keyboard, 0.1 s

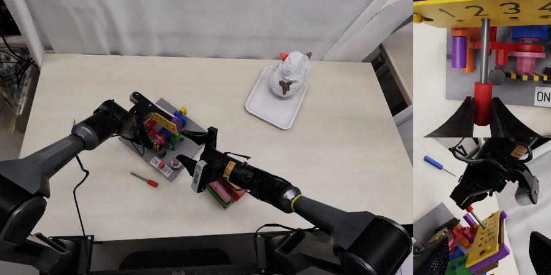R 8 636 260, -81 29 52, 13 -77 62, 69. L -140 730 341, 3 95 30, 78 17 -60, 13. Camera 859, 10 91 41, 99 -11 0

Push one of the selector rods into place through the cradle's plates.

L> d1 w1 x13
